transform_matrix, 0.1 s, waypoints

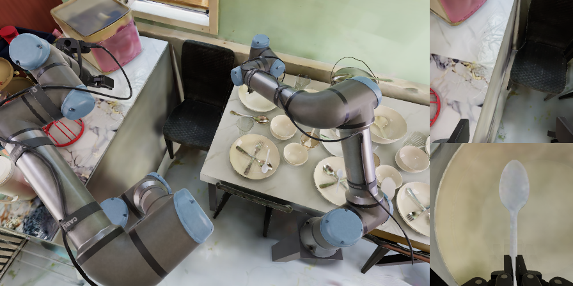R 718 -120 48, -1 -1 -100, -83 -55 1, 7. L 378 449 419, 49 1 -87, 2 -100 0, 87. Camera -177 30 1049, 49 2 -87, 5 -100 0
right matrix: 0.554 -0.833 -0.005 0.718 -0.833 -0.554 -0.006 -0.120 0.002 0.008 -1.000 0.048; gripper: 0.007
left matrix: 0.871 0.019 0.491 0.378 0.017 -1.000 0.008 0.449 0.491 0.002 -0.871 0.419; gripper: 0.087

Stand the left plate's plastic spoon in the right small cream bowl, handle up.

right matrix: 0.553 -0.833 -0.002 0.711 -0.833 -0.553 -0.004 -0.123 0.002 0.004 -1.000 0.098; gripper: 0.000
